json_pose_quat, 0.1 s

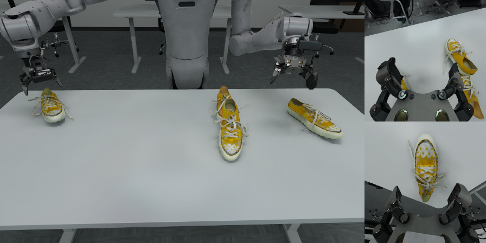R 330 -577 111, 12 8 -99, 55 -83 0, 121. L 461 355 206, 80 -20 -56, -24 -97 -1, 121. Camera 1121 -27 559, -80 1 -60, 1 100 1
{"right": {"position": [0.330, -0.577, 0.111], "rotation": [0.022, -0.955, -0.288, -0.067], "gripper": 0.121}, "left": {"position": [0.461, 0.355, 0.206], "rotation": [0.055, 0.876, -0.110, 0.465], "gripper": 0.121}}

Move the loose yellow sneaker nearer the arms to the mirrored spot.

{"right": {"position": [0.329, -0.578, 0.110], "rotation": [0.021, -0.956, -0.286, -0.064]}}
